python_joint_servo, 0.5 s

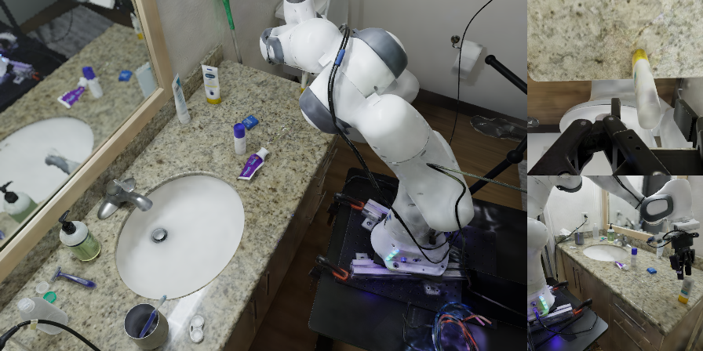R joints 22 40 -71 -116 31 138 36, 418 -476 124, -8 -32 -95, 98 -20 -1, 55. Camera 213 603 1000, 19 -55 -81, -95 -32 0
arm.servo_j([0.379, 0.693, -1.247, -2.033, 0.543, 2.413, 0.635])
arm.gripper.move(0.055)

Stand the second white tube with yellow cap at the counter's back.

arm.servo_j([0.302, 0.731, -1.170, -2.020, 0.581, 2.480, 0.613])
